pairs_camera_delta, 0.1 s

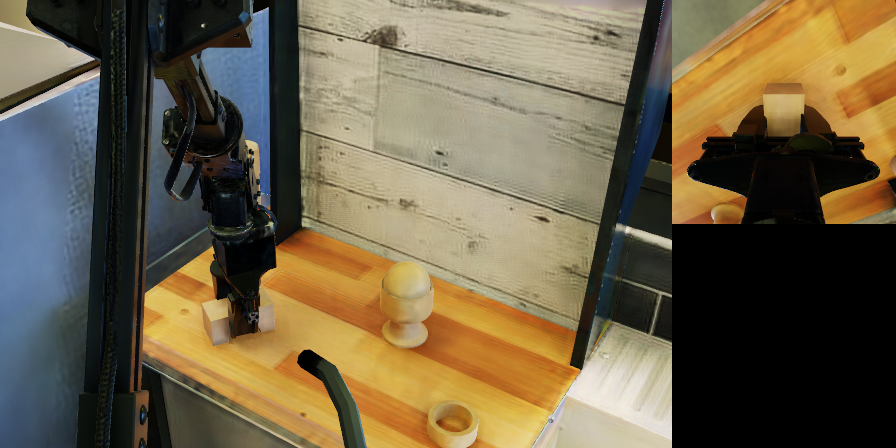R -91 82 768, 1 85 53, -41 -49 77, 29. Camera 507, 0 -84 -55

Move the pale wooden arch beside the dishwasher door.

position x=+0 y=-3 z=+1 rotation rx=+0.4 ry=+0.0 rz=+0.0 grip=-11
